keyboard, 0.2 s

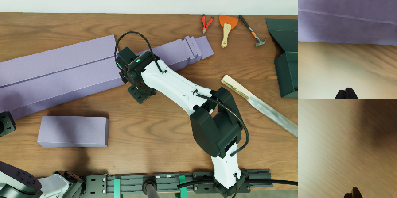R 11 721 260, 5 100 -1, 76 -3 65, 0. L -466 700 140, -16 93 32, 91 2 42, 0. Camera 785, 3 95 32, 100 -4 0

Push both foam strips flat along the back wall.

R> a29 f6 w1 i2 e1 j1 L> a1 f10 w1
